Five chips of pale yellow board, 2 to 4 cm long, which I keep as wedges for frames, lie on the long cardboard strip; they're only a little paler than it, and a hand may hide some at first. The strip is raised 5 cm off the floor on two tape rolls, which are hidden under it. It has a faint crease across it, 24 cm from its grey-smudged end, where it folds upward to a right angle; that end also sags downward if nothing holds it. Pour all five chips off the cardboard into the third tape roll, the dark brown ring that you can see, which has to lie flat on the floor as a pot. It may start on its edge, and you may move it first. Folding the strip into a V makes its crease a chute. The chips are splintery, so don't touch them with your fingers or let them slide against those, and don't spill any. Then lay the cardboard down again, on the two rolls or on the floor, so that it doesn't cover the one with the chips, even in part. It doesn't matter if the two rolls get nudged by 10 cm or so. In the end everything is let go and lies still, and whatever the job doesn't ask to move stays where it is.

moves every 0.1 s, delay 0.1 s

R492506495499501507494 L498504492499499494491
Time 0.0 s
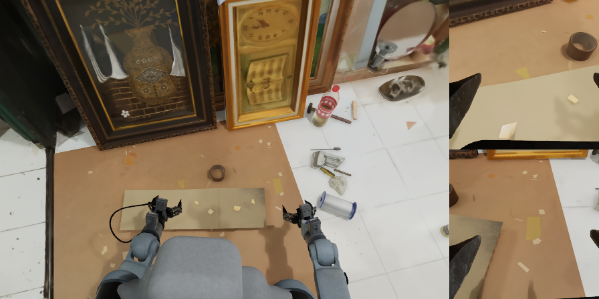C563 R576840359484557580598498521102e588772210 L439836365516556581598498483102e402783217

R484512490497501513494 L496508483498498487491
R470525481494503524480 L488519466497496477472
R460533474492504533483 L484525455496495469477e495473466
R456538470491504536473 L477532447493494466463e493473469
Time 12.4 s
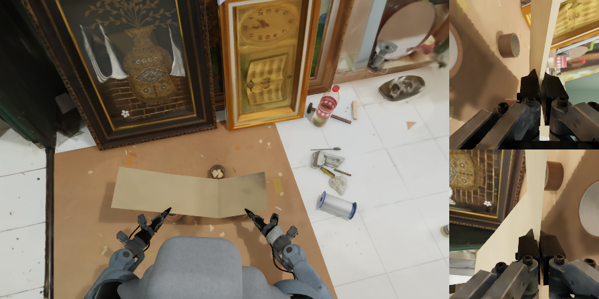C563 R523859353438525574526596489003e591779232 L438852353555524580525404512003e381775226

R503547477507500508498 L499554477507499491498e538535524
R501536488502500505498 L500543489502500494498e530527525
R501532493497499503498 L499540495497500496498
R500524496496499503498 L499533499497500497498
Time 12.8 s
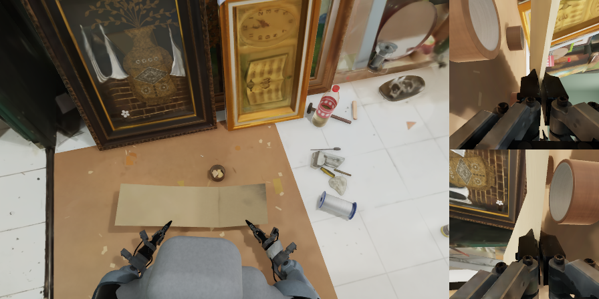C563 R524874346437512577514599496003e579789239 L437870345556511582513401504003e394787233

R500524497496499503498 L499533499496500497498
R499520496498499502514 L499526499497500499514
R499516497499499500509 L499520500498500500509
R500514497499499499524 L500513500500500500523
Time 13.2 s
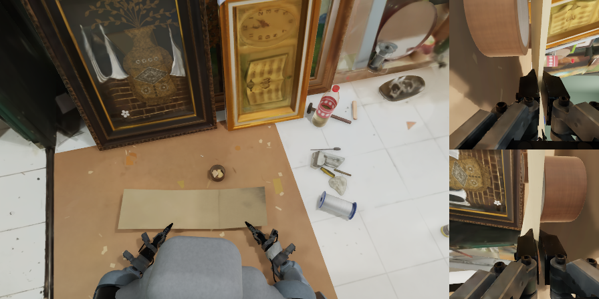C563 R524881346436511576509599494008e574792246 L437881344556512582510401508008e399791242

R502514497499500499518 L499510502500500500517
R502510497499500499513 L498506502500500501513
R501507496 L499502502
R503504496 L500500502
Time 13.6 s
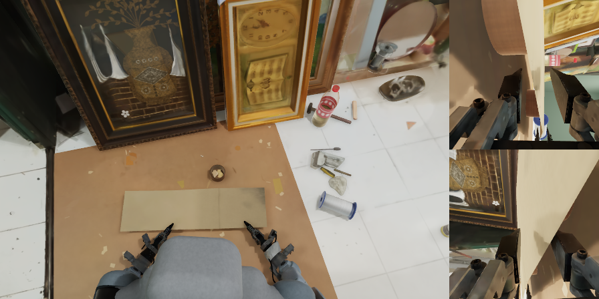C563 R523884346436511576509599493028e571794249 L436884344557512582510401508028e401793246

R502504497 L500500502
R502504497 L500499502
R502503497 L500499502
R501502498
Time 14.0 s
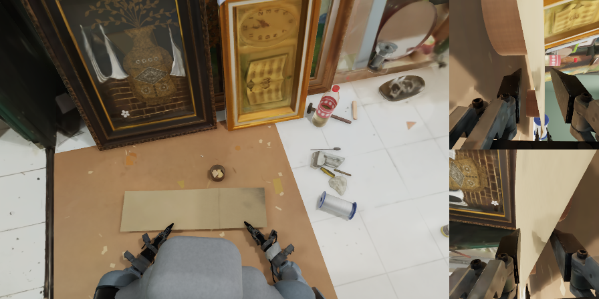C563 R524884346436511576510599493028e571794249 L437884344557512582510401508028e401793246

R501502498
R500502498
R500502498
hold
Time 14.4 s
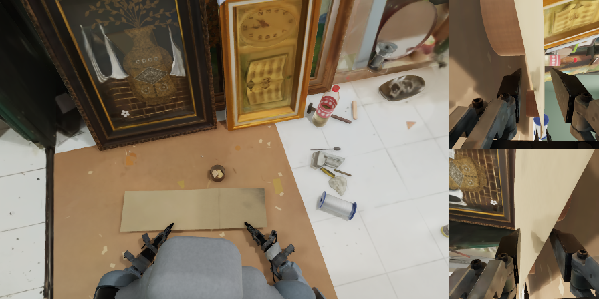C563 R524885346436512576510599493028e571794249 L437884344557512582510401508028e401793246

hold
hold
R504500494 L497500494
R507499488 L495499488
R514497475500500500506 L488498473500500500506
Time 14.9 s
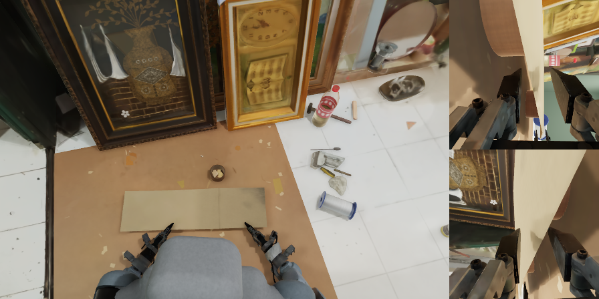C563 R525885344436512576510599493028e572793248 L436884344556512582510401508028e401793245

R518495467500500500506 L483496463500500500506
R520484466500500500516 L482486462499499500515
R517472471500500500513 L485474467499500500513
R510470481501500501514 L491471478500501500514
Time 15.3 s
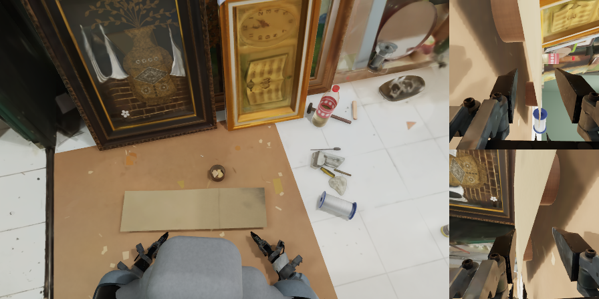C563 R532881332436513575511599492040e579789238 L430880331556513582510401508040e396788236

R503474488501500501508 L495475487501500500508
R500485496 L499485494
R500493499 L500494496
R500498501
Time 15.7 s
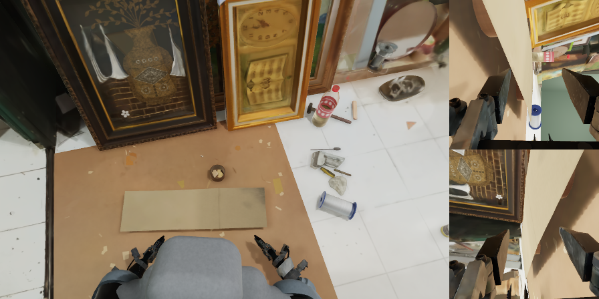C563 R534874327435513575511599493051e586783230 L429873326556512582510401508050e391782226

hold
L498500499
L498500499
hold
hold
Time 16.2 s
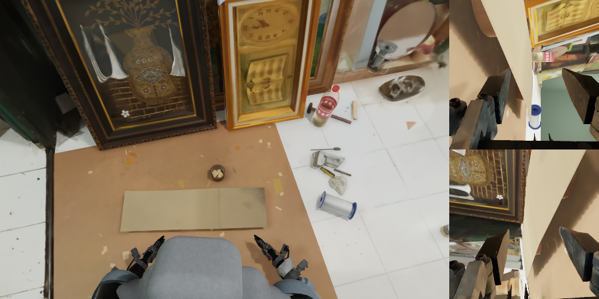C563 R534874327436513575511599493051e586783230 L429873326556512582510401508050e391782226

hold
hold
hold
hold
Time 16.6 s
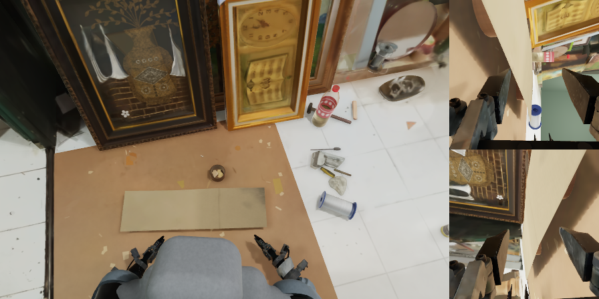C563 R534874327436513575511599493051e586783230 L428873326556512582510401508050e391782226

hold
hold
hold
hold
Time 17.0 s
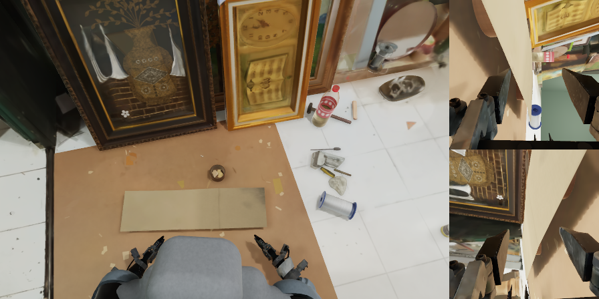C563 R534874327436513575511599493051e586783230 L428873326556512582510401508050e391782226

hold
hold
hold
hold
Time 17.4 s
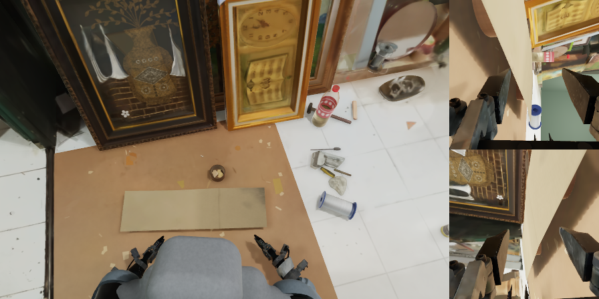C563 R534874327436513575511599493051e586783230 L428873326556512582510401508050e391782226

done
